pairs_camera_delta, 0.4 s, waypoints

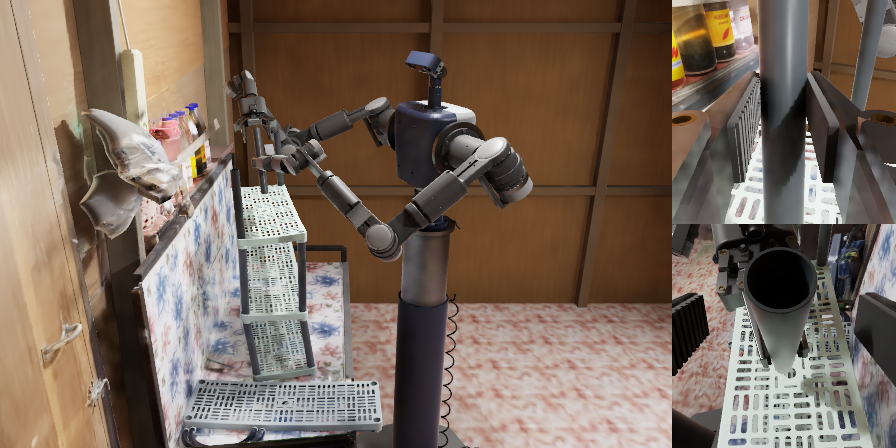R -256 -278 1930, 19 75 -63, -98 14 -13, 73. L -245 -205 1927, -37 -13 92, 93 -13 36, 23. Camera 1097, 0 -94 -34

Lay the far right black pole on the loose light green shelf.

R: position x=+20 y=-82 z=+124 rotation rx=+3.0 ry=-1.1 rz=+0.6 grip=+2 | L: position x=+57 y=+50 z=-140 rotation rx=+0.1 ry=+0.0 rz=+0.1 grip=-23
